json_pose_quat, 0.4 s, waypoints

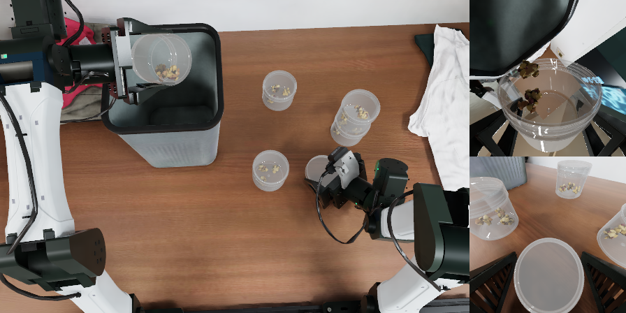R 332 -187 17, 66 56 -49, 65 -76 0, 94. L 403 131 387, 28 -89 -35, 78 0 62, 80. Camera 26 37 922, 36 -1 -93, -4 -100 0
{"right": {"position": [0.332, -0.187, 0.017], "rotation": [0.172, -0.811, -0.298, -0.473], "gripper": 0.094}, "left": {"position": [0.403, 0.131, 0.387], "rotation": [0.549, 0.690, 0.446, -0.154], "gripper": 0.080}}

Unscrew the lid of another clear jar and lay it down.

{"right": {"position": [0.334, -0.213, 0.067], "rotation": [0.125, -0.857, -0.189, -0.463], "gripper": 0.095}, "left": {"position": [0.401, 0.131, 0.390], "rotation": [0.538, 0.651, 0.498, -0.196], "gripper": 0.039}}
